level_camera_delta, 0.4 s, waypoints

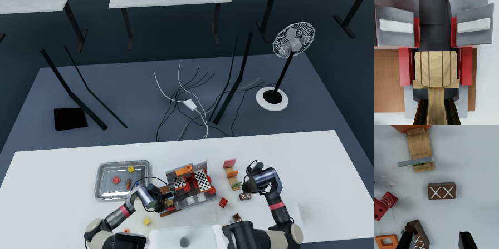R 341 1261 416, -5 100 6, 100 4 8, 48. L -174 1369 373, 25 96 9, 34 0 -94, 16. Camera 1426, -1 82 57, 100 2 0

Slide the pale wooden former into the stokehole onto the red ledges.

L503500502500500500484
